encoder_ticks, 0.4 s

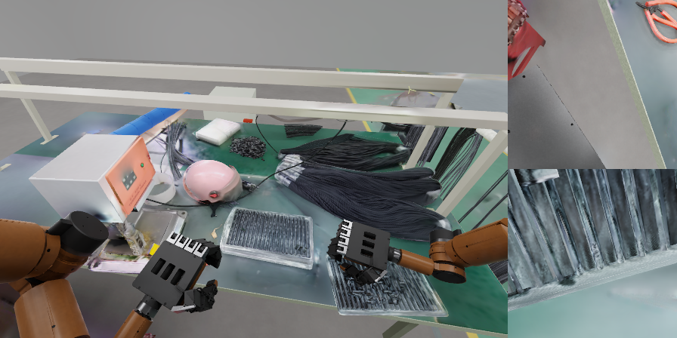R joints 138 -43 -32 60 -108 -75 -9, 511 -316 13, 14 7 -99, -85 -50 -16, 15, tips -99 -84 138, -85 -97 137, -57 -108 137, -38 -90 42, -19 -109 35. L joints -123 -91 20 99 73 -111 85, 397 115 159, 17 -37 -92, 98 17 11, 41, tips -94 77 146, -98 118 149, -73 135 148, -37 90 43, -18 109 35. Torso joints 583. Base. Head 0 39. Camera 95 -1 787, 78 0 -63, 0 -100 0
3623,1554,1680,2727,815,1193,1944,15,-99,-84,138,-85,-97,137,-57,-108,137,-38,-90,42,-19,-109,35,647,1014,2273,3170,2874,786,3015,41,-94,77,146,-98,118,149,-73,135,148,-37,90,43,-18,109,35,583,0,0,2048,2048,2494

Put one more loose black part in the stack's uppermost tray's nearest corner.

3648,1551,1656,2691,774,1173,1991,29,-97,-83,140,-85,-98,139,-64,-120,143,-38,-91,42,-19,-109,35,647,1014,2273,3170,2874,786,3015,40,-95,77,146,-98,118,149,-73,135,148,-37,91,43,-18,109,35,583,0,0,2049,2048,2494
